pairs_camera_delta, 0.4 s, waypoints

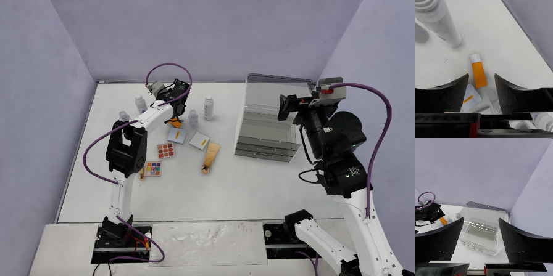R 250 -117 664, -11 -88 46, 99 -11 2, 86. L -171 -121 1082, -42 -19 89, 71 -68 19, 65. Camera 940, 1 -52 -85

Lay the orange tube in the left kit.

R: rotation rx=+0.1 ry=+0.0 rz=+0.0 | L: position x=+4 y=+8 z=+6 rotation rx=+1.5 ry=-6.8 rz=-8.3 grip=+1
